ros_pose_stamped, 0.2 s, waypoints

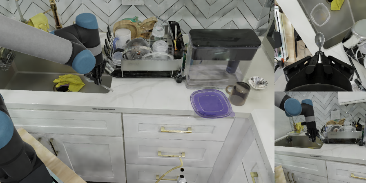R 441 33 96, 1 -2 -100, 98 18 1, 6. Camera -26 -618 796, 53 48 -70, 67 -75 0
pose: {position: {x: 0.4411, y: 0.0331, z: 0.0961}, orientation: {x: 0.642, y: 0.767, z: -0.006, w: 0.012}}
gripper: {position: 0.0061}

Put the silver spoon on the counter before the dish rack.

pose: {position: {x: 0.5073, y: -0.0557, z: 0.0824}, orientation: {x: 0.614, y: 0.788, z: -0.025, w: 0.031}}
gripper: {position: 0.0001}
